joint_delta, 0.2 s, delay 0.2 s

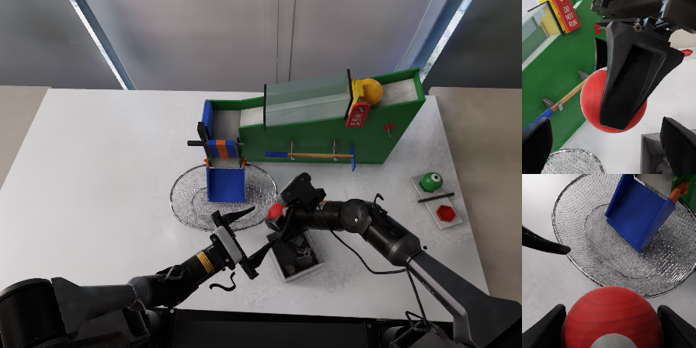R joints 37 82 -53 46 34 -46, 252 -12 193, 26 65 -72, 79 -57 -22, 65. L joints -56 79 -11 -5 -57 18, 215 33 198, 65 -75 -13, -74 -58 -34, 82. Camera 3 0 875, 46 5 -89, 6 -100 -2

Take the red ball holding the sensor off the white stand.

R500500500500500501488 L489566442489492505501
